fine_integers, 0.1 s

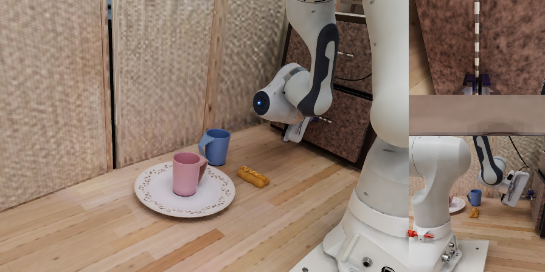R 383 -368 147, -8 -96 -27, -2 -27 96, 6. Camera -153 626 505, 68 -62 -41, -64 -76 9
38340,-36769,14697,18441,-697,-575,552

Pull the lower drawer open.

38539,-30409,14722,18648,-714,-541,0
